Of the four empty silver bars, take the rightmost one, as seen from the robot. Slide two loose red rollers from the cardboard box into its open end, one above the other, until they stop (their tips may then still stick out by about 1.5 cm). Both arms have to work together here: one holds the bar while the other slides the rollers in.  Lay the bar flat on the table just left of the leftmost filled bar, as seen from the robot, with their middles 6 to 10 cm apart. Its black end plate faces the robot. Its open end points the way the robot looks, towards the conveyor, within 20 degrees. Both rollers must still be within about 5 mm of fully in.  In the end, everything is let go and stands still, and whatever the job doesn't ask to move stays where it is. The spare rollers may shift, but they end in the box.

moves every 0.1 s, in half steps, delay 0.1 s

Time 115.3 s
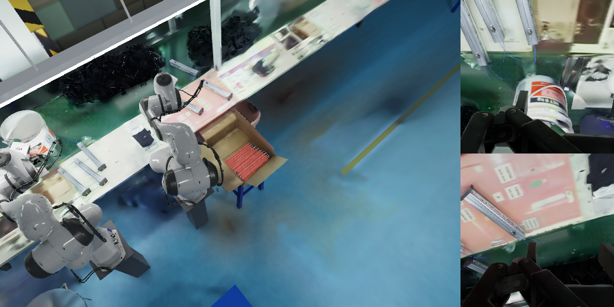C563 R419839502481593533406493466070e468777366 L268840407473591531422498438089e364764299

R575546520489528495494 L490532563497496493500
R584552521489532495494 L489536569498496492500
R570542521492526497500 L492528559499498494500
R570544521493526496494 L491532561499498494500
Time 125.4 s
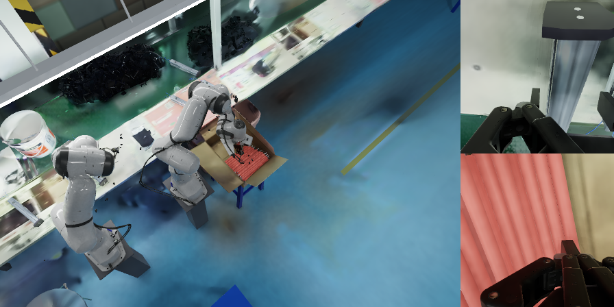C563 R521965491501600498455502589000e481800482 L303913453464587533430498429066e364774382

R505508508 L494524524506498499500
R503514507 L493516522507496497500
R502518501 L494512520507496497460
R502520501 L497510519507496497460
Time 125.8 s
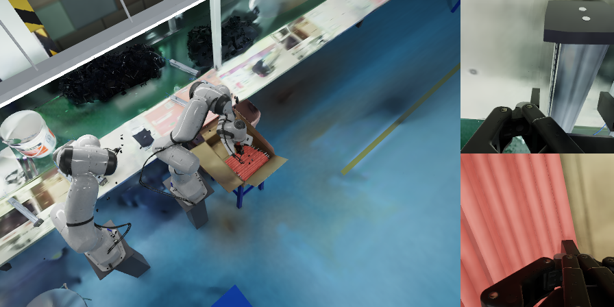C563 R522966492500600499456501590000e482801482 L302915454463587533430497429064e365777384

R500514500 L500510519507498497460
R502510501 L500510519507498497460
R501506503 L497510515504498498460
R501506503 L496508509503498499469
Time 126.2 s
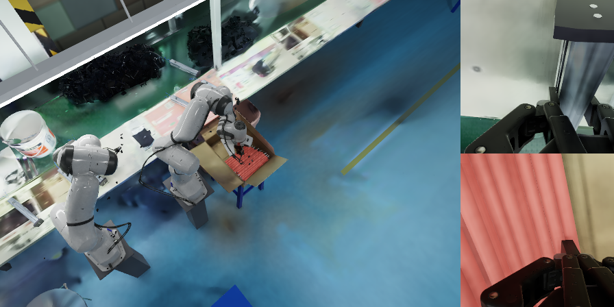C563 R522968492500600499456501590000e483802482 L302916455464587534430499428031e365778385

R498506503 L498508503500498500469
R496506507 L501508498500500500469
R492506512 L502508497
R487506516 L503508495
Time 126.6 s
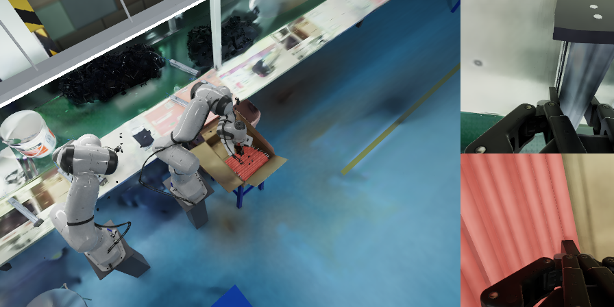C563 R522968492501600500456501590000e483802482 L302916457464586535431500428031e365779386

R484506521 L502508494
R479506525 L502508494
R475506531 L502508494
R472506532 L502508494
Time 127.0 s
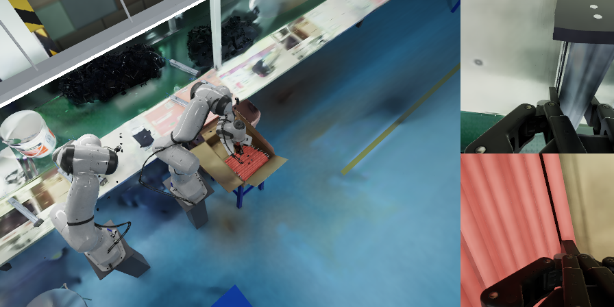C563 R520968494501600500455500589000e483802482 L301916457464586536431501428031e365779386

R469506537 L502508494
R467506536 L502508494
R473488527 L502508494
R480470520 L502508494
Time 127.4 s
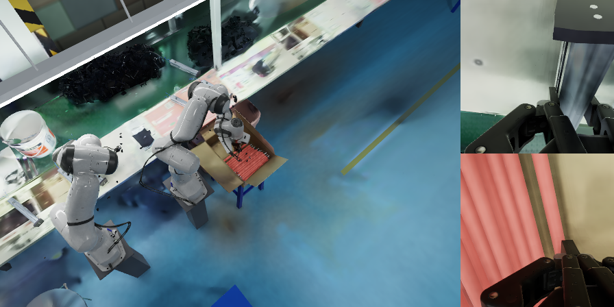C563 R517968498501600500454500589000e480802484 L301916457464586536431501428031e365779386

R486470510 L502508494
R507466504500492500500 L502508494
R514468500503482499500 L502508494
R521468497504474498500 L502508494
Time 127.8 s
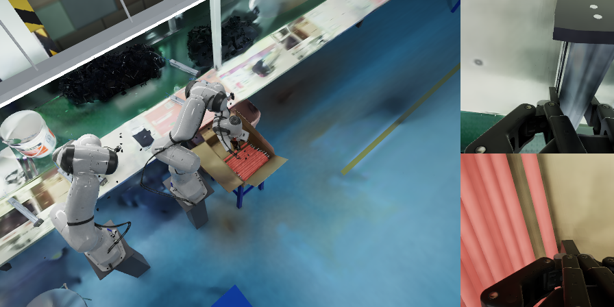C563 R517966501503600501453501588000e478802485 L301916457464586536431501428031e365779386

R518472495504478498500 L502508494
R515476495504480498528 L502508494
R512476496503482499528 L502508494
R510478499504480498525 L502508494
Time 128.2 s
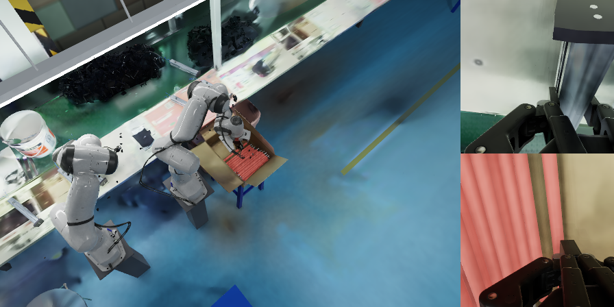C563 R521965501505600502445501583008e481801483 L301916457464586536431501428031e365779386

R512476500504480498515 L502508494
R511476502504480498506 L502508494
R512478500504480498500 L502508494
R507480500503486499500 L502508494
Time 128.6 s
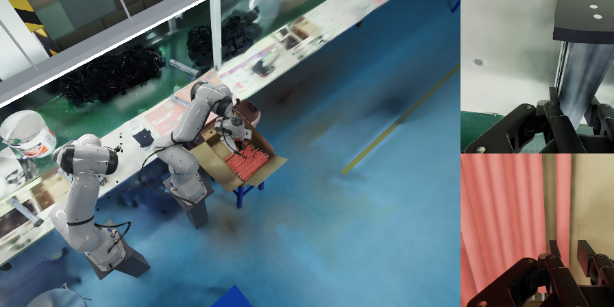C563 R523964501507600504438501578027e484801480 L301916457464586536431501428031e365779386

R502482501502490501500 L502508494
R497482501502494501500 L502508494
R494484501 L502508494
R494484501 L502508494
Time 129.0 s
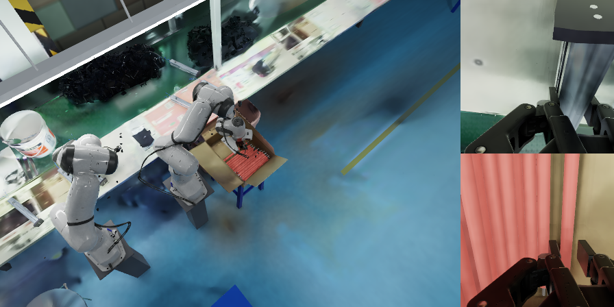C563 R524963501507600505435501576027e486800478 L301916457464586536431501428031e365779386

R496484499 L502508494
R495484497 L502508494
R493488496 L502508494
R493492496 L502508494
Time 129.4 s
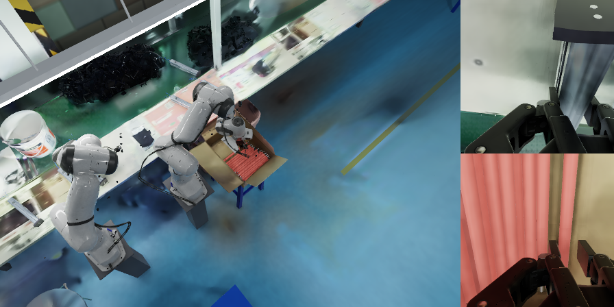C563 R525962501507600506434500575027e487799478 L301916457464586536431501428031e365779386

R492496497 L502508494
R496500499 L502508494
L502508494
L502508494
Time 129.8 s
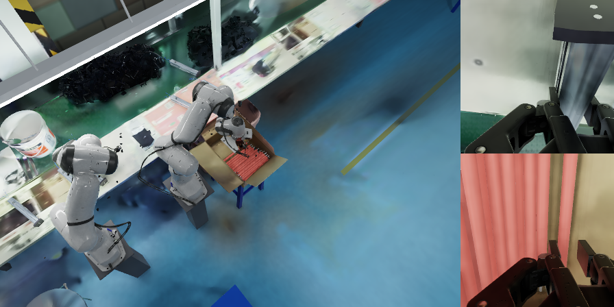C563 R524961500507600506433500575027e486798477 L301916457464586536431501428031e365779386

L502508494
L502508494
L502508494
L502508494
L502508494
L502508494
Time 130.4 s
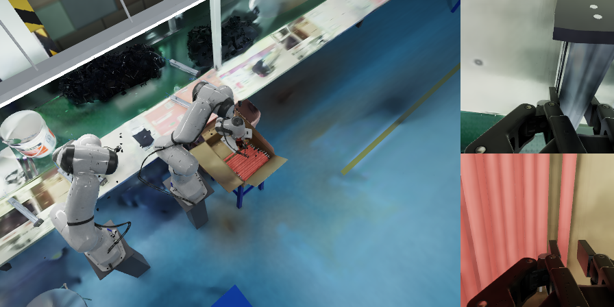C563 R524961501507600506434500575027e486798477 L301916457464586536431501428031e365779386

L502508494
L502508494
L502508494
L502508494
L502508494
L502508494
R501516503 L502482494
R498530503 L502456494
R499538502 L507434500
R499542502 L514416504497504501490
R504532501 L528414516497520498490
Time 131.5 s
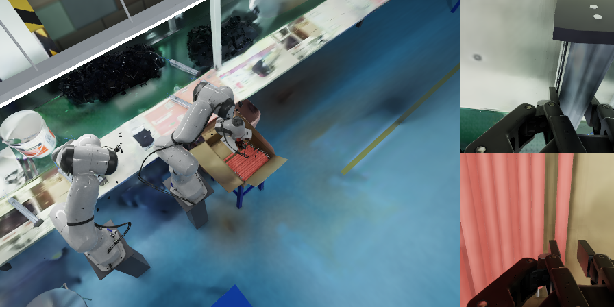C563 R522963501505600506434499575027e487800477 L301913458463586536431500428031e365777385

R508522498 L539422521495536497490
R510512499 L545436527495546497490
R508506498 L543444533494550498490
R507510500 L546450539496554499490
